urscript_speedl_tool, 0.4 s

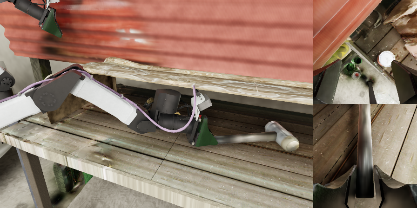R 186 383 581, 98 20 7, 7 0 -100, 28. L -460 99 1048, 79 54 30, 35 1 -94, 87. Camera 408, 0 41 91, 100 0 0

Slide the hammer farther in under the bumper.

speedl(in_tool([0.000, -0.001, 0.001, 0.00, 0.00, 0.00]), a=5) # right
rq_move(255) # right
speedl(in_tool([0.000, 0.000, 0.000, 0.00, 0.00, 0.00]), a=5) # left
rq_move(0) # left
